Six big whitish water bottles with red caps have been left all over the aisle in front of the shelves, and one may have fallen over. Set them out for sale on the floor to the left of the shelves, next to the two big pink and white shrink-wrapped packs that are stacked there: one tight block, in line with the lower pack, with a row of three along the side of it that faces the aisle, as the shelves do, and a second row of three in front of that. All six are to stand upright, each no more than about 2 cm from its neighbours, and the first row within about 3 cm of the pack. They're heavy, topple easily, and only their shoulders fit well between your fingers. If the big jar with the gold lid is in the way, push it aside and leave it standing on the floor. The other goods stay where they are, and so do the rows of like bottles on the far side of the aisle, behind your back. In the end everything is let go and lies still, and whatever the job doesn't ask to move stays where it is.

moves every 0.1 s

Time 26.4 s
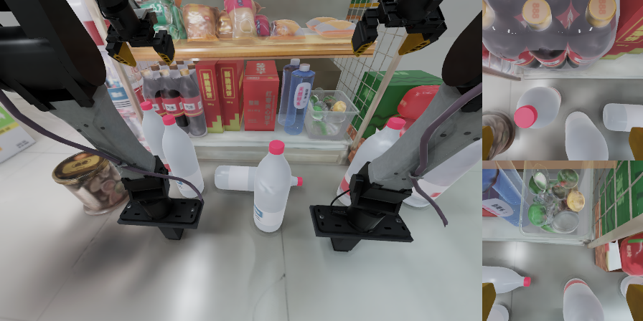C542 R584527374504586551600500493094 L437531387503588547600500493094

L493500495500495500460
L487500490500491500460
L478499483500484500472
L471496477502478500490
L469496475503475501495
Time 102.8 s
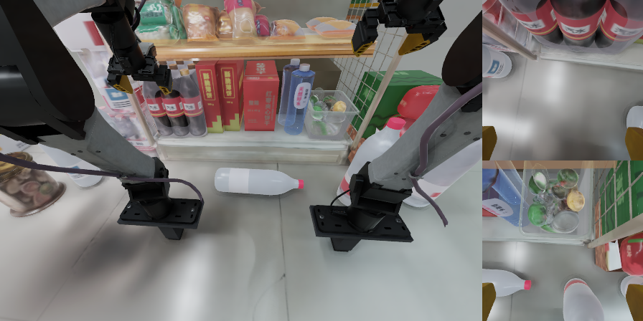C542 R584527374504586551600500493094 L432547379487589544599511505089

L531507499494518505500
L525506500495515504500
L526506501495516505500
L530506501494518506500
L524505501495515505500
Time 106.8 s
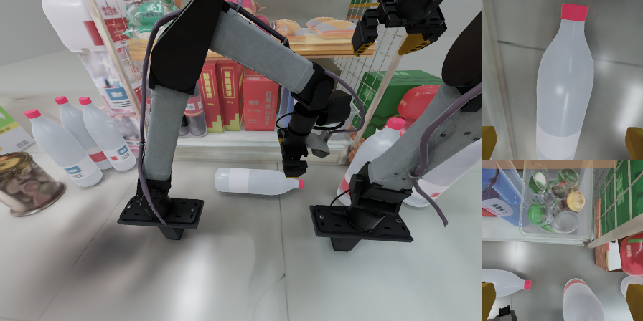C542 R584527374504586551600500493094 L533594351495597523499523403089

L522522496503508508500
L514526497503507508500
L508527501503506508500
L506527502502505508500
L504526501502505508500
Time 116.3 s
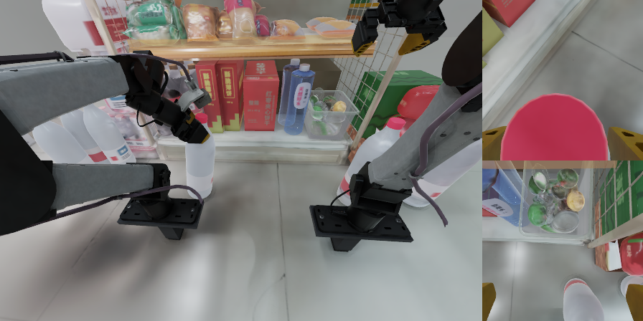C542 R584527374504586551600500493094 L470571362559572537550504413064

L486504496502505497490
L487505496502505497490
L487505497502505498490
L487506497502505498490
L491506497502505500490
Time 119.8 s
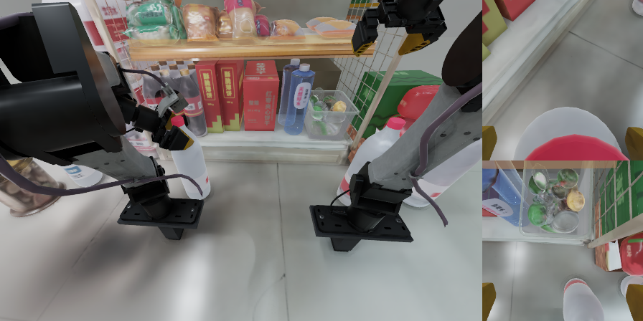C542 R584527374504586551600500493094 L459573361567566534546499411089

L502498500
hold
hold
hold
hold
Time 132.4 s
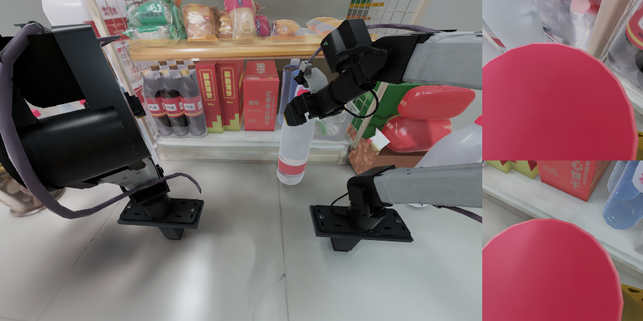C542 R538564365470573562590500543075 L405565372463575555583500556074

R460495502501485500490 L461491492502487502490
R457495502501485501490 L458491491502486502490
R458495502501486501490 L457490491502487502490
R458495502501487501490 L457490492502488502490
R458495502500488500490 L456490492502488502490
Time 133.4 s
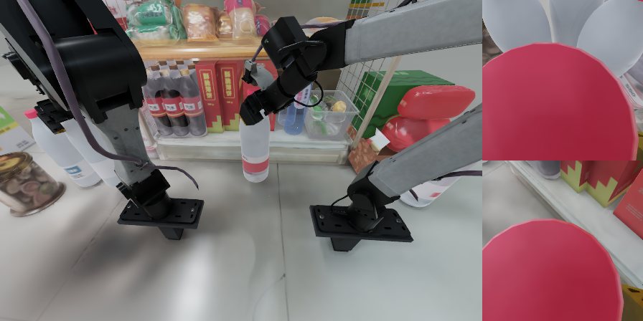C542 R506562368453573549572500570075 L374564369448576539560500580074

R459491503501491502490 L460484512502497504490
R471493502501494502490 L471485510502499503490
R479498502501495502490 L478491508502500503490
R483504501501496501490 L483497506502500503490
R489514501 L488509503
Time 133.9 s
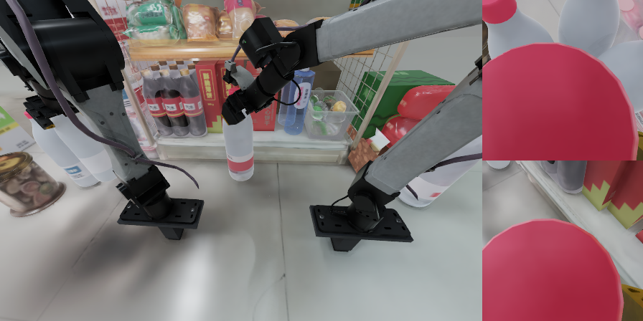C542 R494563369448573545566500575075 L363564375446575538558500581074

R493520499 L493516500
R500525497 L499521496
R505534495 L503530493
R510537491496499496490 L508531489498500497490
R513543489495499493490 L510536488497500495490
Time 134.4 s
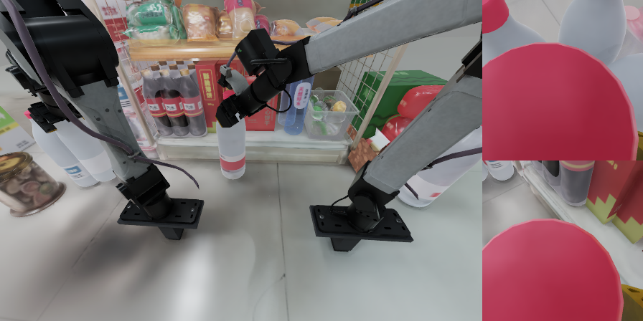C542 R490566371445568548566501575075 L359569377443571540558501582074

R513542489495499494490 L510533489497501496490
R511537491497499496490 L507528491
R510527492498499497490 L507518491
R510523492498499497490 L507516491
R510523491498499497490 L508516491
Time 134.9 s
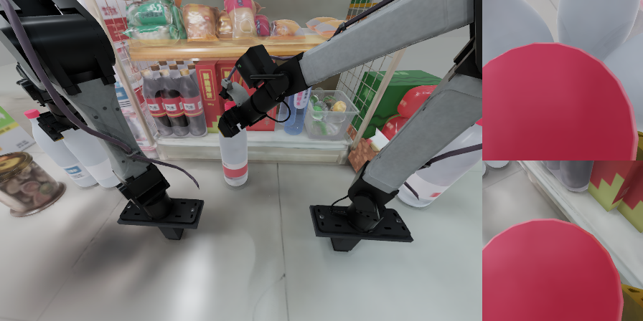C542 R490573371446570547566501575075 L360575377443572540558501582074

R510524491498499497490 L508517491
R511524491497499497490 L509516490
R512522490497499496490 L509515490
R511521490497499496490 L509515490
R511519491497499497490 L509515490
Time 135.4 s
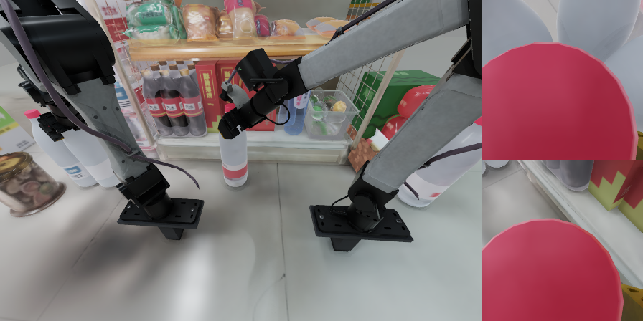C542 R490574371446570547566501575075 L359576377443571540558501582074

R511518491497499497515 L509515490498501498517
R510516491497499497515 L510515490498501497517
R509512493498500497512 L511516490497501496514
R515534488492500490500 L517535488493501490500
R515544489490500487500 L517545489492500487500
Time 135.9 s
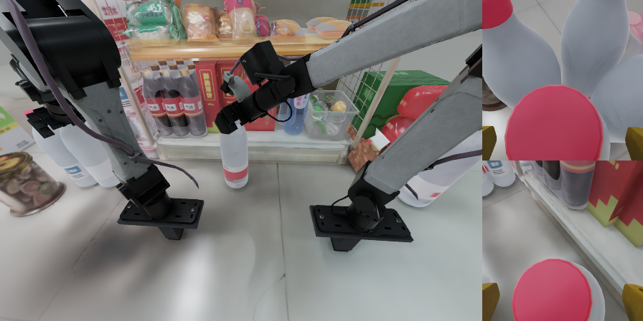C542 R490569371441564550566501575088 L359572376439566543558501581089

R512539490492500489500 L512535493494500490500
R510525493494500492500 L505515496496500494500
R506505496497500496500 L503499498498500497500
R502496499 L500493500
R499493501 L496489503
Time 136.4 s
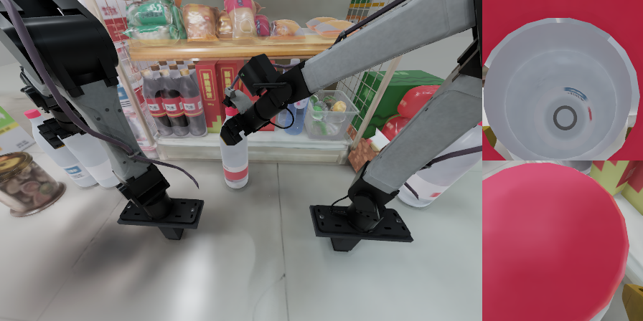C542 R493577369448572545565500576088 L363579374446574539558501581089

R498491502 L494487504502500503500
R498491502 L494487504502500503500
R498491502 L494487504502500503500
R498491502 L494487504502500503500
R498491502 L495488503502500503500
R498491503 L497492502
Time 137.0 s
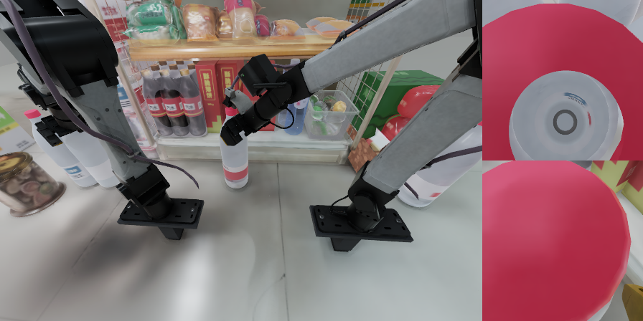C542 R493577368448573545565500576088 L362577374444573540559501581089

R497490503 L498495501
R498492502 L499495501
R499495501 L499496500
L500497500
L500497500
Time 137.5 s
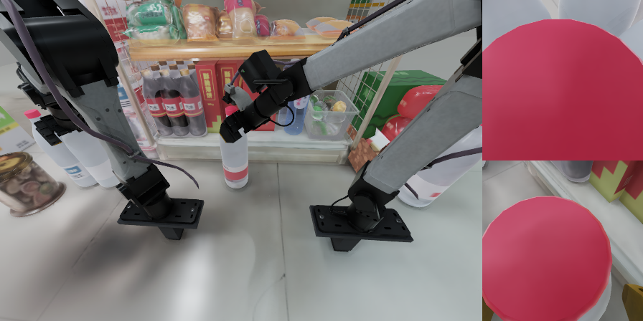C542 R492575369447571546565500576088 L361576375444573540559501581089

L500498500
hold
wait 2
R502492499 L502492499
R504485497 L505484497
R507470495 L509469494
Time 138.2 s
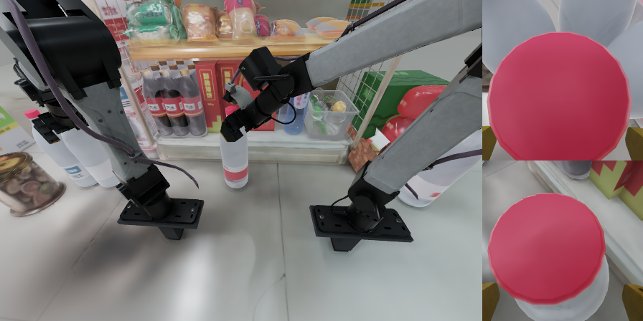C542 R494573368448573545565500576088 L363573374444573540559501581089

R509459493 L511458492
R510453492 L512452492501501501500
R510452493 L513452492501503501500
R516456492501501502500 L523458493500507501500
R523460491501502501500 L533463494500510500500
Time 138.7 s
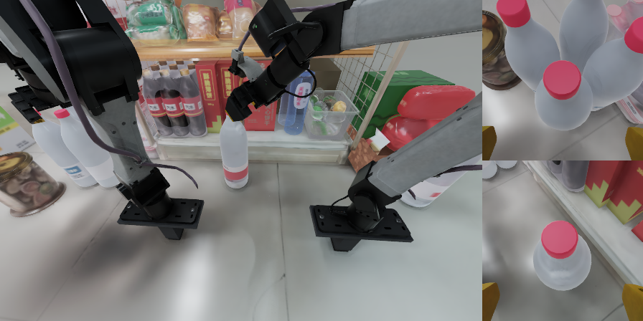C542 R500554363448572545565500576088 L370554369445573542561501579089

R529473492501505501500 L541477498500513500500
R534484497501507502500 L542488502501515501500
R537495498500508501500 L545500505500516499500
R529503498499507499500 L537511504498513497500
R531512496498507498500 L537518503496514495500
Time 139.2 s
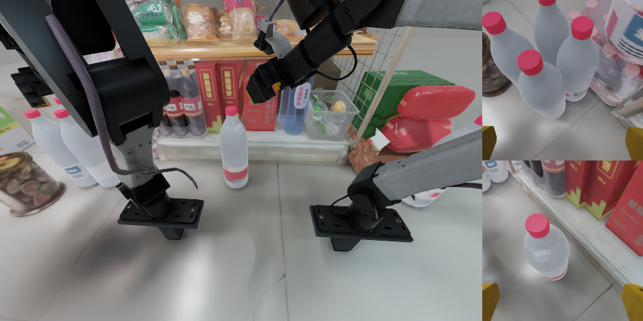C542 R513543361449568553572500570088 L385544368449568553573501569089

R537519496496509497500 L540519502496515495500
R544519495496512497500 L546518502496517495500
R530516496497508497500 L535515503497514496500
R529516500496510498500 L533516505497515496500
R535520505495513497500 L536519507496517496500
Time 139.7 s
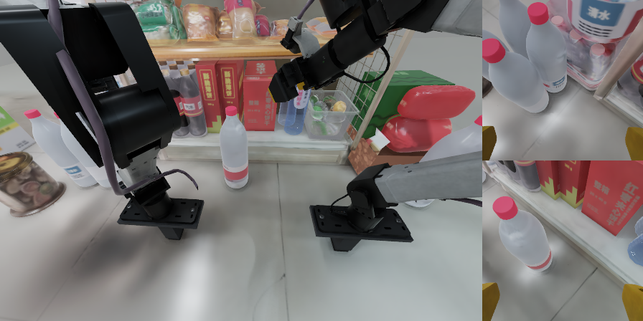C542 R528543360457568560581500558088 L398544368459568561584501555089

R537520505495514497500 L538520507495518496500
R537517508496516498500 L539516510496519496500
R537517512495517498500 L540517513495521496500
R530519510495514498500 L533518511495518496500
R531519510495514498500 L533518511495518496500
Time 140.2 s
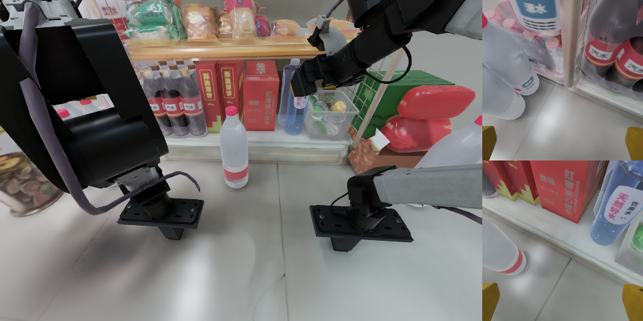C542 R543543364473568568593500538088 L412545373475568568594502533089

R535519511495516499500 L536518512495520496500
R530518509495514499500 L532518511495517496500
R531518506495514499500 L533517509495518496500
R535518506495516500500 L537518509494520497500
R531518505495514500500 L533518507494517497500
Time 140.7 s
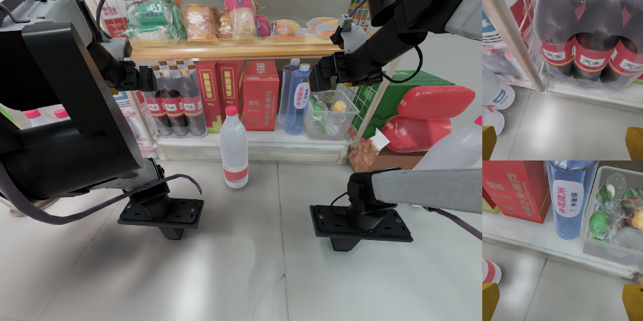C542 R558543368489568573599499515088 L424545377492568572600503509089

R531518502495514500500 L534517506494518497500
R535517501495516500500 L537517505494519497500
R530517501495514501500 L533516504495517497500
R532517498495515501500 L534515502495518497500
R537517497495517501500 L537516501494520498500
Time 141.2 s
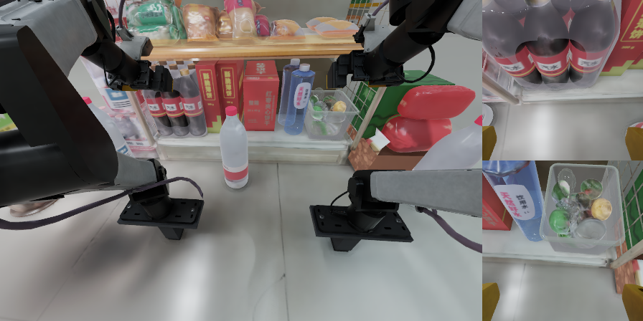C542 R572544368506568573600499493088 L437545380508568573599503486089

R532517497495515501500 L534516500494518498500
R532517494495515501500 L535515498494519498500
R536517491495517502500 L538515497494520498500
R531516492496515502500 L533514497494517498500
R531516490496515502500 L534513494495518499500
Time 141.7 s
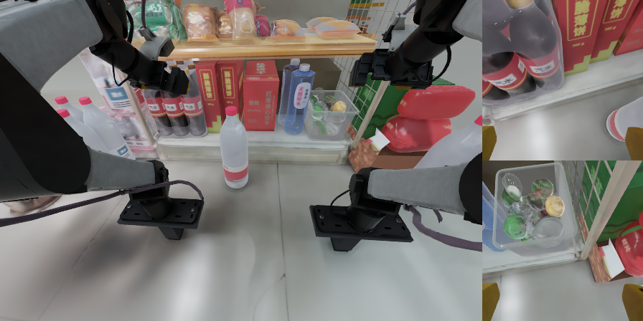C542 R587544366522568570596499470088 L450545379525569568593503463089

R534517487496517502500 L537513492495520499500
R529517488496515503500 L532513493495517499500
R529517486496515503500 L533514491494518499500
R533517483496517503500 L536515488494520500500
R528517484496515503500 L531515489494518500500
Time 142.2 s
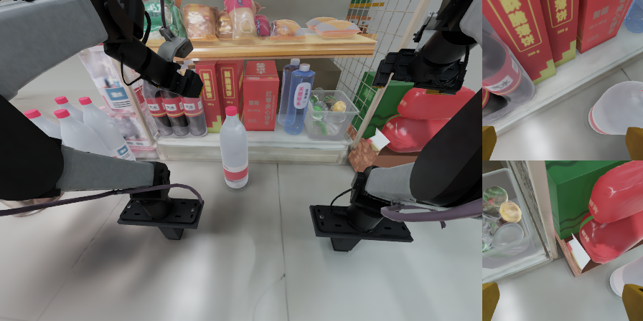C542 R600544359538568563586499449088 L463546376540569561581504442089

R527517482496515503500 L531517487494518500500
R530516478497517503500 L534520484494520500500
R525516481497515504500 L530521485494518500500
R526517480497515504500 L530525483494518500500
R529517478497517504500 L532527481494519501500
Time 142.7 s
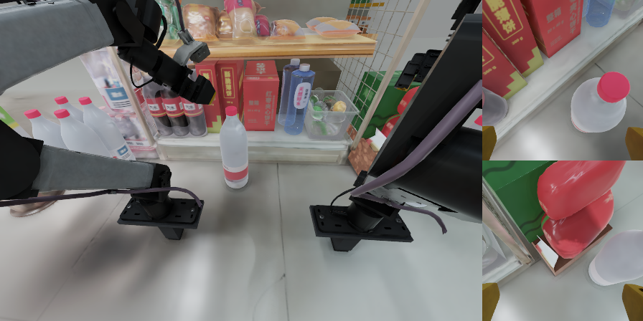C542 R612544351551568553573499431088 L474548372553569550566504425089

R526516480497515504500 L529525482494517501500
R529519485498514504500 L522523485494514501500
R535520488498514504500 L518522488494512501500
R538523488498514504500 L518522488494511501500
R536527490497512505500 L513520490494508501500
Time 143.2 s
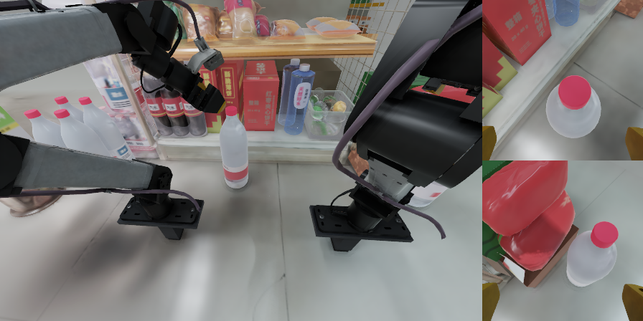C542 R626545344561567542557500418088 L482551367560569540553504415089

R532527492498510505500 L508518493494505501500
R526528494497508505500 L505517495494503501500
R520526495498506505500 L504517495494503501500
R516525495498505505500 L504516495494503501500
R513524495498505505500 L504516495494503501500
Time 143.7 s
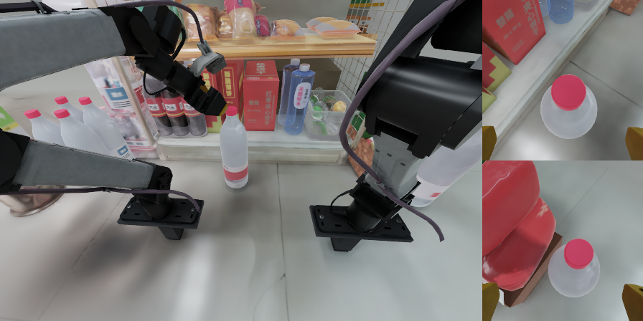C542 R636548343564568536549500413088 L483553367561570537551502414089

R511524496498504505500 L503512496496502501500
R509523496498503505500 L502508497497501501500
R508523496498503505500 L501504498
R508522496498503505500
R508522497498503505500
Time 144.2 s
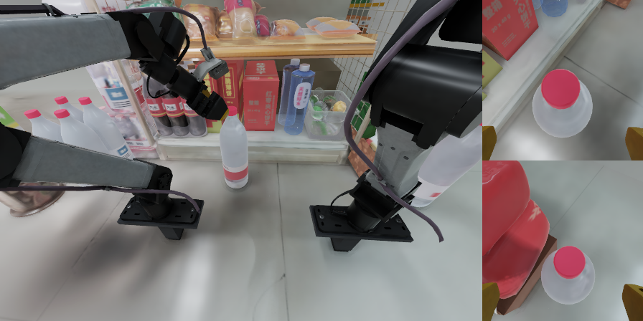C542 R640550342564569534547500412088 L484556366560572534549500413089

R507521497498503504500
R505519497499502504500
R503518496499502504500
R501519497498502504500
R501519498498501504500
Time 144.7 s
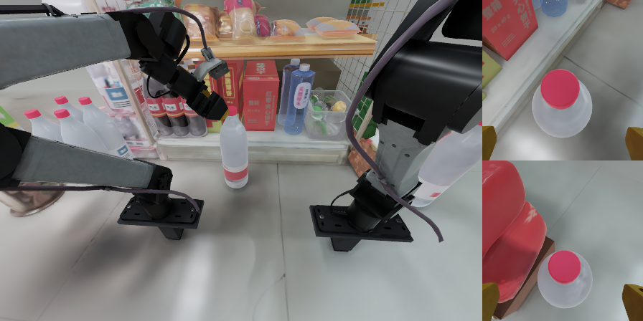C542 R641550342565568533546500411088 L484556366560572534549500413089

R500519498498501505500
R499516498499501504500
R499510498
R500504499
hold
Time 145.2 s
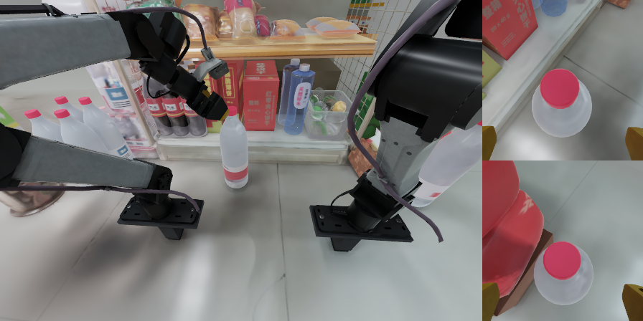C542 R641555341563571532545500411088 L484556366560572534549500413089

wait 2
R501508501 L503507502
R502515501 L506515504
R502529501 L510528506500500500500
R504538502 L512537506
R502530501 L508528503
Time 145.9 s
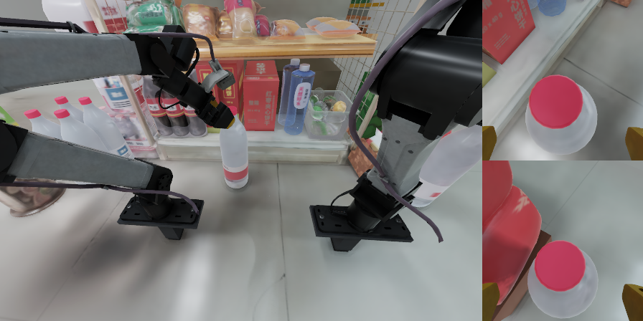C542 R643563342564570532545500411088 L487564367561572534548501412089

R503530502498500503500 L507528504
R509529505 L509529508
R508531505 L509533506
R504530503499500503500 L506531503497499501500
R502516502 L503518502
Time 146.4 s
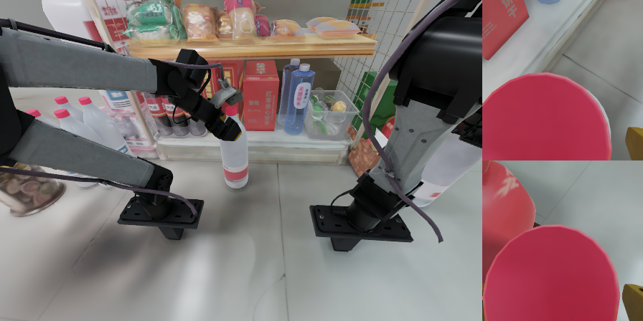C542 R647575344563571532545500411088 L491575370561572533548500412089

R500507501 L501509501
R500502500 L500504501
L500502501
L500503501
L500502500
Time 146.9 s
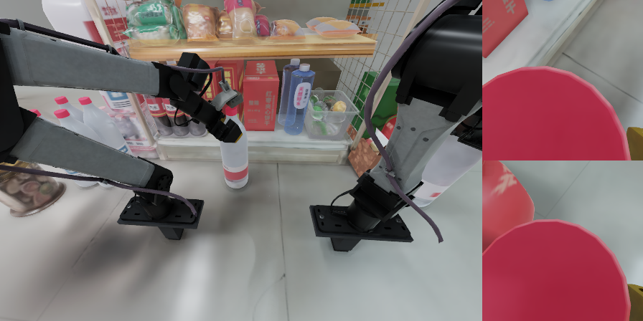C542 R647576344563571531545500411088 L491576370561572533548500413089

hold
hold
R499501500500500500460 L500500500500500500460
R500501500500500500460 L500500500500500500460
R499500501500500500460 L500500499500500500460
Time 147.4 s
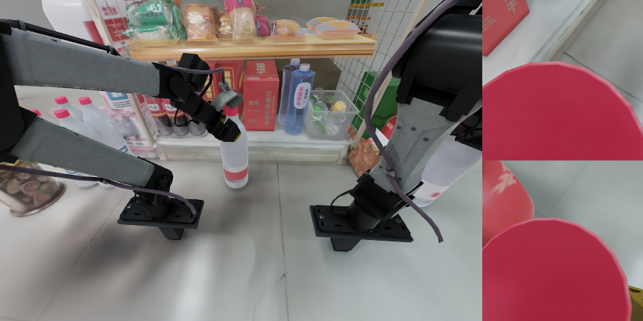C542 R647576344563571531545500411076 L491576370560572534549500413076

R499500500500500500460 L500500499500501500460
R500500500500500500460 L500500499500501500460
hold
R509483505503500493490 L506485506506501495490
R518465510507500486490 L512471513511502491490
R517466509506500487490 L512472512510502492490
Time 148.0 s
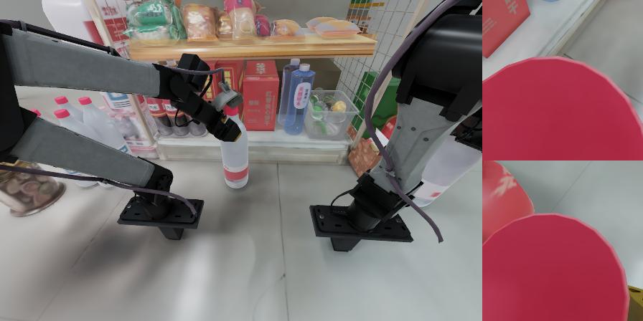C542 R647576344564570532545500410076 L492576370561572534549500413075

R515467508506500489490 L510473510510503493490
R514467508505500489490 L510473510509503493490
R514467508505500489490 L510473510509503493490
R514467508505500489490 L510473510509503493490
R514467507505500489490 L510473509509503493490
R509464504503500493490 L506469505506502496490
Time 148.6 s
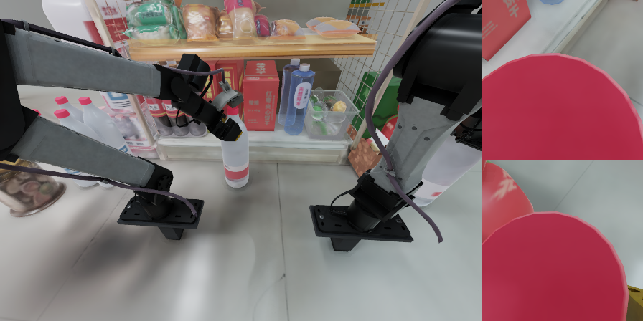C542 R648576344564569532545500410076 L492576371561571535549500413075

R503461501502500497490 L502464501503501498490
R499457499500500500490 L499458498500501500490
R498454499500500500490 L499453499500500500490
R503454502502500496490 L503454505504500497490
R509455505504500491490 L508457511509500494490
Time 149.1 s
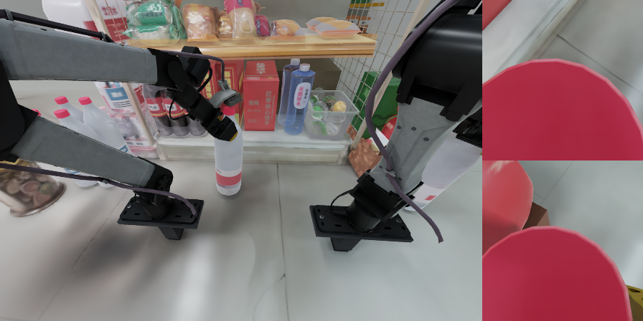C542 R643575342554579527544500410076 L488574366554580527550495414075

R513456507506500489490 L510458513511501492490
R513455507506500488490 L510460512510501492490
R513455507506500488490 L510461510509502492490
R513456507505500489490 L510461510509502492490
R513457506505500489490 L510463509508502492490
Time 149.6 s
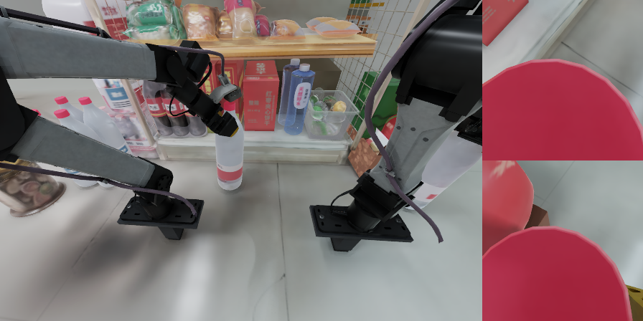C542 R644573342555578528544500410076 L489570369556577530550498413075

R513461506505500489490 L508470506506502493490
R510472504504500491490 L505481502504501495490
R506486502502500495490 L503491499502501498490
R502498500 L501498499
R499505499
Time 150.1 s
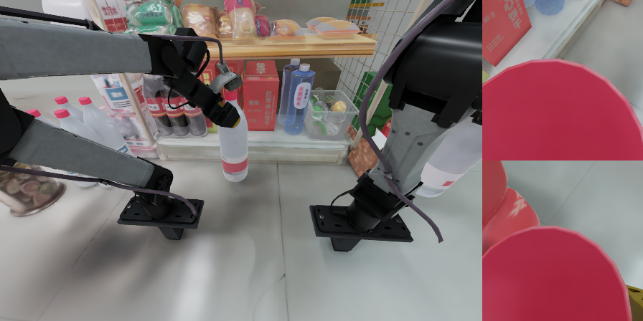C542 R647563344563571531544500410076 L491564369560573532548499412075

R499505500
R500504500
R500504500 L499500502
R500504500
R500504500
R500504500
R500504500
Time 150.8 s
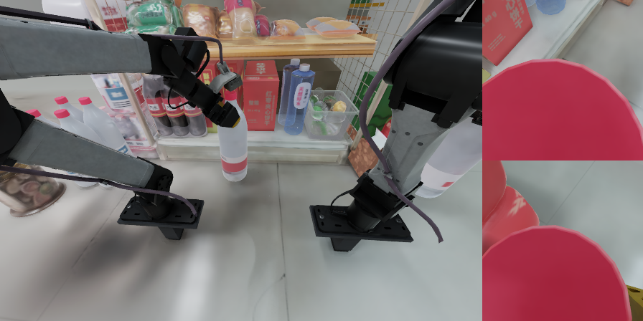C542 R647563343563571531544500410076 L491564370560573533549499413075

R500504500
R500504500
R500504500
R496504499 L498501501500499500490
R491504498500499501490 L495501501500498500490
R479504497500497501490 L488502503500495500490
R466504495500496501490 L482503505500493500490
R453505495500493501490 L474503506500490500490
R447507498500491501490 L470505505500489500490
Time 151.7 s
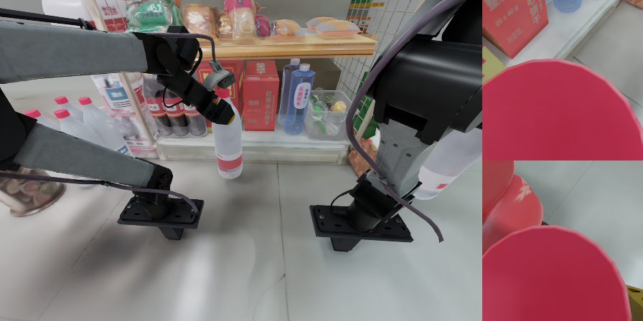C542 R638563342562571532546500411076 L485563373557573539557500418075

R456508501500491501490 L475507502499491500490
R458509505500489501490 L477511499499492500490
R456509508499487501490 L477514497498493500490
R454509509499486501490 L476516496497492500490
R453511511499484502490 L474520495496492501490
